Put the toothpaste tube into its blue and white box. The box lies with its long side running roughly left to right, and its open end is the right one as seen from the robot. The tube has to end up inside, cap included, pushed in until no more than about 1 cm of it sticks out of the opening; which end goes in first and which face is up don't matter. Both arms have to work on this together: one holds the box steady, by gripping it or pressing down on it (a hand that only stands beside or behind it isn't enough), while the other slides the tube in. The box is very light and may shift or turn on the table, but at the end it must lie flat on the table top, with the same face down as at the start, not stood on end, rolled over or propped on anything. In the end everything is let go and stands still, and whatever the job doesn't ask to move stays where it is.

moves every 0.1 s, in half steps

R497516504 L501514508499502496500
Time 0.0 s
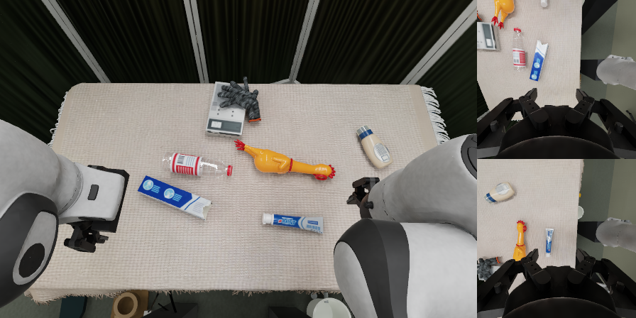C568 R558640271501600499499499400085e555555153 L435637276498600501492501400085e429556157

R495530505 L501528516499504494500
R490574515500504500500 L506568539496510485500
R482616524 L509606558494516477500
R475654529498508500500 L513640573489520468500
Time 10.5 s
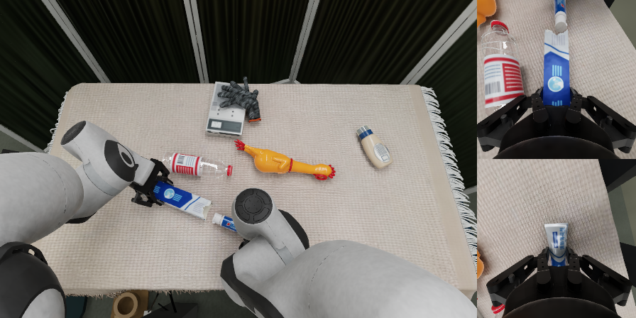C568 R510707276504600499461501408036e544554218 L444706305539591484462500408052e435560238

R494504513
R494504511
R497504508
R499504504
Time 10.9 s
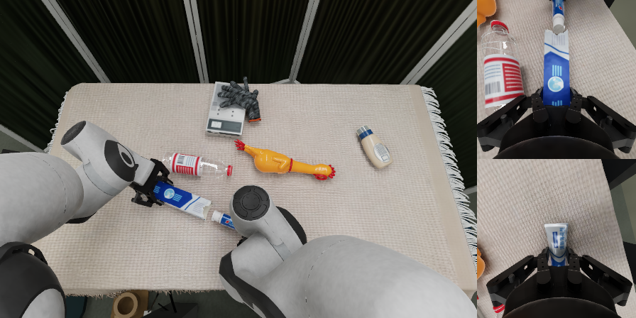C568 R509707278505600499460501408036e543554219 L444706305539591484462500408052e435560238

hold
hold
hold
R503498496
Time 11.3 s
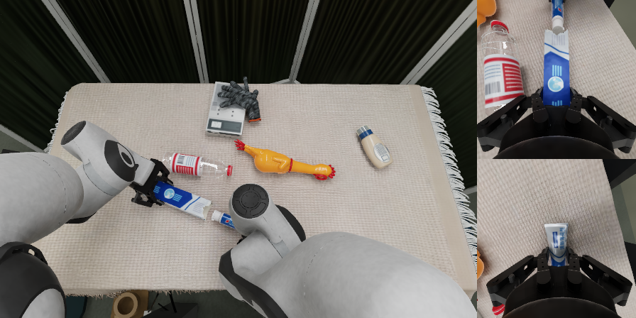C568 R509708278505600498460500408036e543555220 L444706305539591484462500408052e435560238

R501496496
R501496496
R501496496
R501496496
R501496496
R501496496
R501496496
R491496503
R482496509500504500490
R465496517
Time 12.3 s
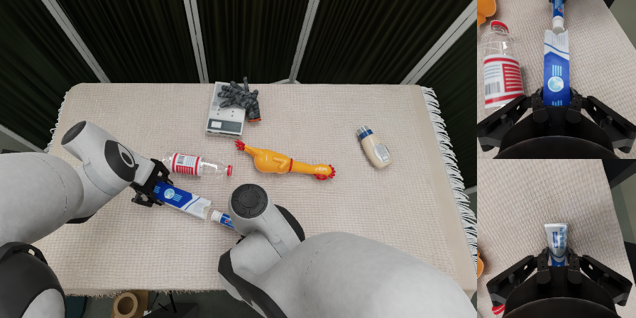C568 R509708278505600498460500409036e543555220 L444706305539591484462500408052e435560238

R450496525
R435500528
R426506531
R418510534
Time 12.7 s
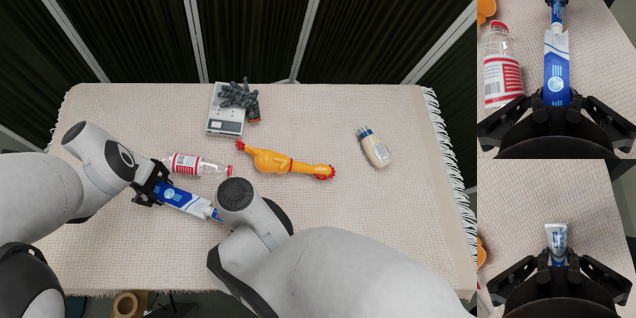C568 R501705281505600498458501409036e541556221 L444706305539591484462500408052e435560238

R411514537
R402514541
R400514543
R411514541
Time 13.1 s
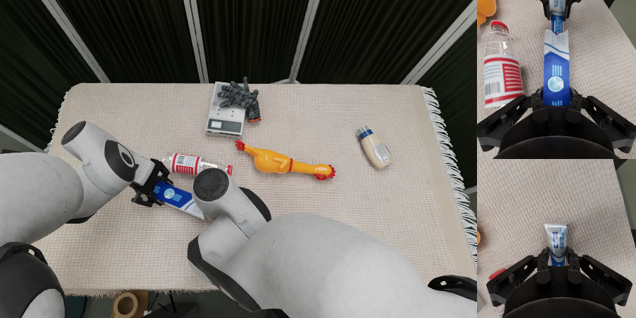C568 R489706286505600498458500409036e537559226 L444706305539591484462500408052e435560238

R426514535
R452514525
R471514516
R484512510
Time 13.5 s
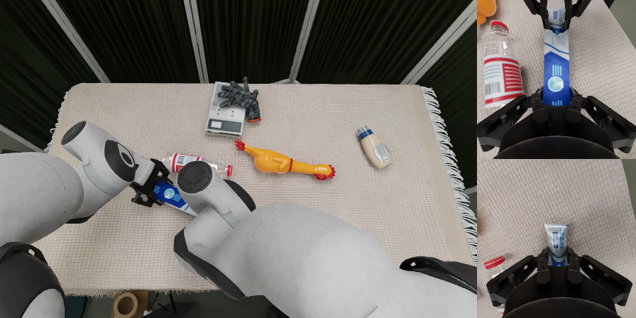C568 R483706289505600498458500409036e534561229 L444706305539591484462500408052e435560238

R489510506
R491508503500500500538
R493508503500500500538
R509508495500498500538
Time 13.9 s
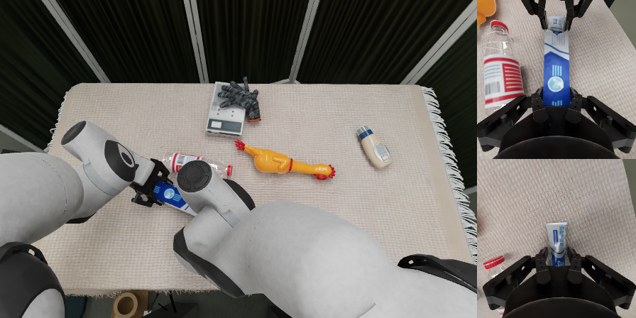C568 R483706289505600498458500409049e534562229 L444706305539591484462500408052e435560238

R524508490500498502529
R559508475501496504521 L500498502498502498490
R591508462503494507512 L500496502
R609504452505492509500 L500492502497502495490
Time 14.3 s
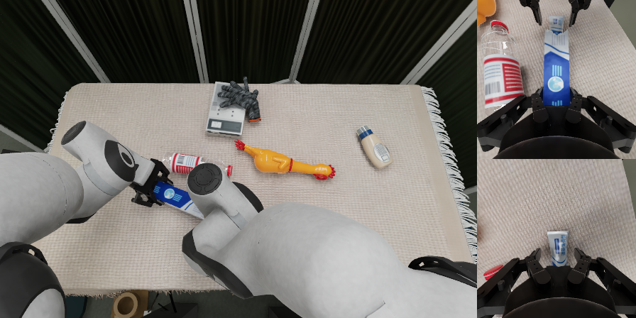C568 R489708287504600497458499409074e537561229 L444706305539591484462500408052e435560238

R614498447507492509500 L500488502497502493490
R590492453507494509500 L500486500497502493490
R565488460505494509500 L500484500495502491490
R537488471505494507460 L502484500495502491490
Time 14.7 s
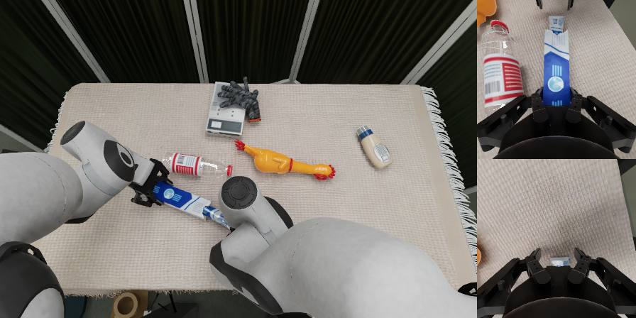C568 R503709282503600499460500409072e542557225 L443706305539591484462500407052e435560238

R517492480503496507460 L502484502497502491490
R504494486503496507460 L504484503497502493490
R497498491503496507460 L504484503497502493490
R486498498503498507460 L506484503497502493490
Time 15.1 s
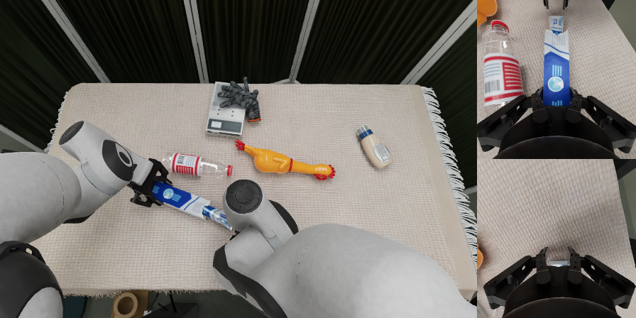C568 R504708281502600499460500408038e542556223 L443706305540590484462500407052e434560238

R477498503503498507469 L506484503497502493490
R464500509501498506478 L506484503497502493490
R451500515501498504488 L506486503497502493490
R433502524 L506486503497502493490
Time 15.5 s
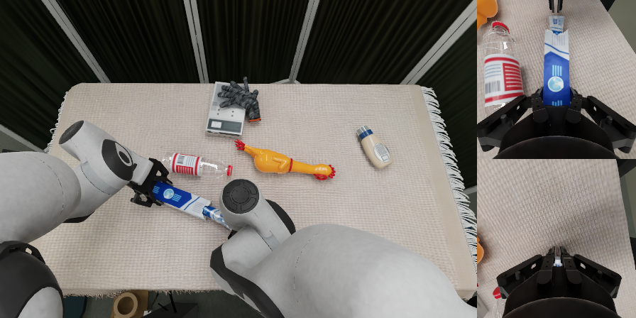C568 R502707282501600500461501408012e542556223 L443705305540590483462500407052e434560238

R419506528 L504486503499502494490
R410512531 L502488502
R408514534 L502490500
R414518533 L504490499
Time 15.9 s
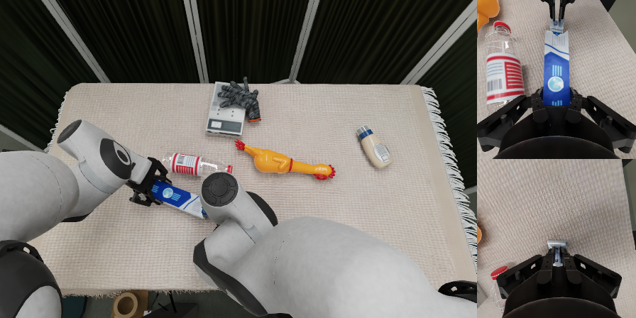C568 R490705286501600501462502408012e539558225 L443705305541590484463500407052e434560238

R422520532 L508490499
R435522526 L510490500499504496490
R444522524 L510490500499504496490
R454522519 L510490498499504496490
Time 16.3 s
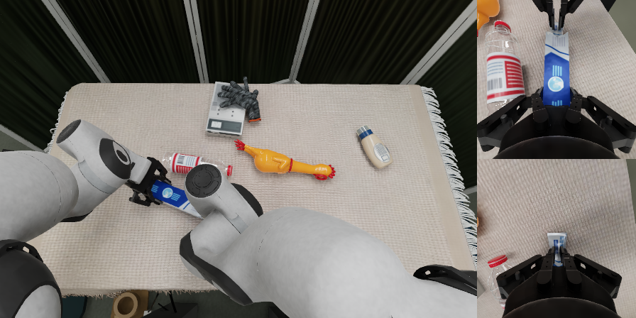C568 R484705289501600501461501408012e536560227 L443705305541590484463500407052e434560238

R464522513 L510490498499504496490
R472524508 L510490498499504496490
R477524505 L510490498499504496490
R479524505 L510490498499504496490
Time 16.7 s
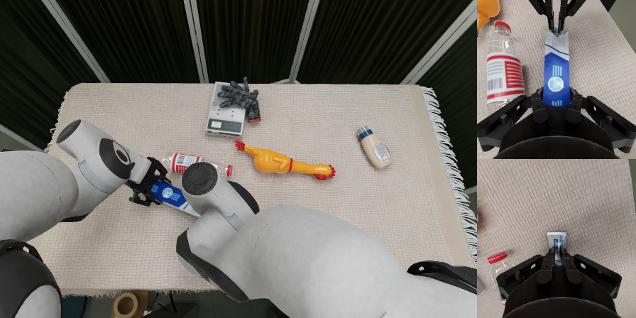C568 R482705290501600501461501408012e535560228 L443705305541590484463500407052e434560238

R479524505 L510490498499504496490
R479524505 L510490498499504496490
R479524505 L509492497
R479524505 L509494497
R479524505 L507494495
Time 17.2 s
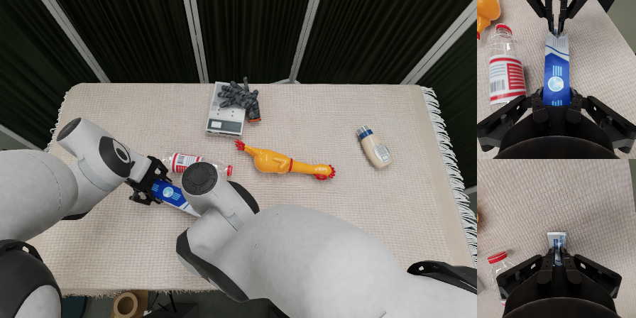C568 R482705290501600501461501408012e535560228 L443704306541590483462500408053e434560238

R479524505 L505496495
R479524503 L505498493
R479524503 L505498493
R479524503 L503498492
R484510501 L503498492
R490496500 L503498492
R505472495 L503498492
R520448491 L503498494
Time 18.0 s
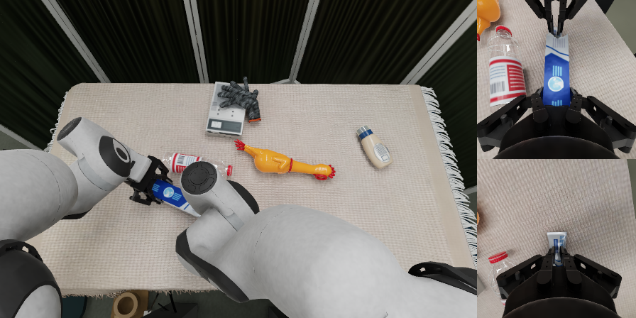C568 R483704290502600500461501408012e536560228 L444704305542589482461500408052e434560238

R550452475 L503498496498500498490
R579464458 L495500503500498498490
R591490447 L491500509503498496490
R588510443 L488502510503496496490
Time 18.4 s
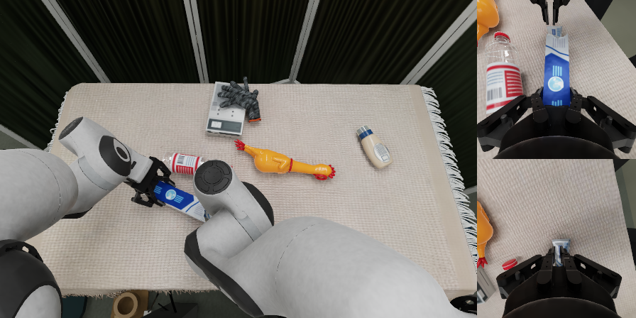C568 R492699287503600500460501408012e540556222 L446703303544587479459499409052e434560238

R557532456499498506500 L486502512501496494490
R531548470501498506500 L484504514501494494490
R513550482501498506500 L484508514503494496490
R503550492501496506500 L483510516502494498490
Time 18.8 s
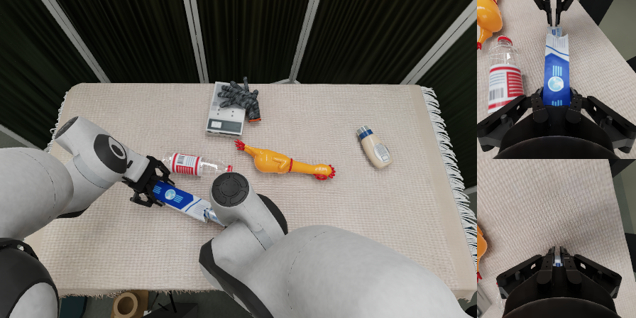C568 R498704283502600499459500409012e541556221 L446702303547585478460499408052e433561238

R500540498503496505500 L484514514
R500528502503496505500 L486514514
R498520502503496505500 L485514516
R498512502 L485514516
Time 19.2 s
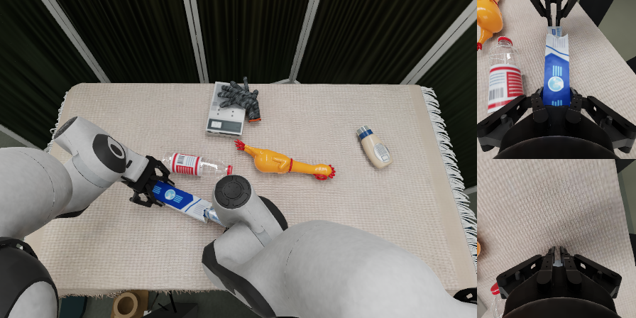C568 R498707283501600499460500409012e541557224 L446702303548585478460499408052e433561238

R498510502 L485514516
R498510500 L485514516
R498510500 L486514514
R498510500 L486514514
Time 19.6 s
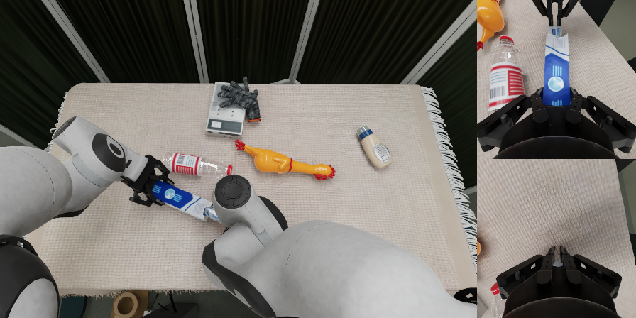C568 R498707283501600499460500409012e541557224 L445702304548585478461499408052e433561238

R498510500 L488512510
R498510500 L491510509
R500510498 L493508509
R500510498 L493508507
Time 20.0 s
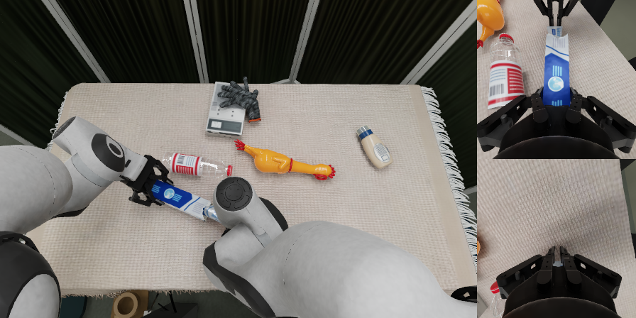C568 R498707283500600500461500408012e540557224 L445703304549585478461499408052e433561239

R500506498 L493506507
L493506507
L493506507
L493506507
L493506507
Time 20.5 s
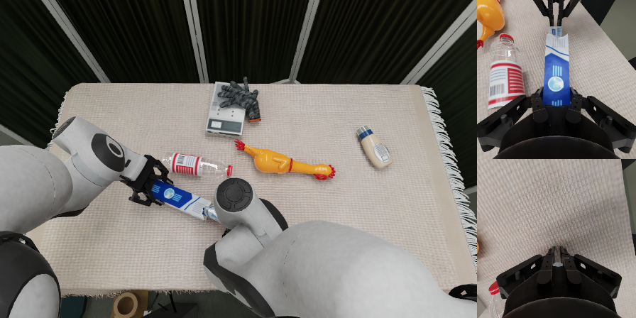C568 R498708283500600500461500408012e540557224 L445703304549585479461499408052e433561239

L493506507
L495506505
L497506504
L500504502
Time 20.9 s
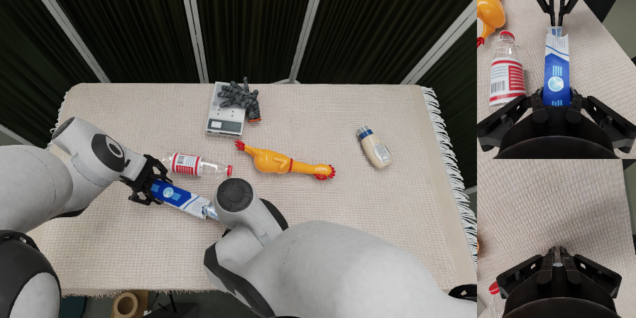C568 R498708283500600501461500408012e540557224 L444704305548586480462500408052e433562239

hold
hold
hold
hold
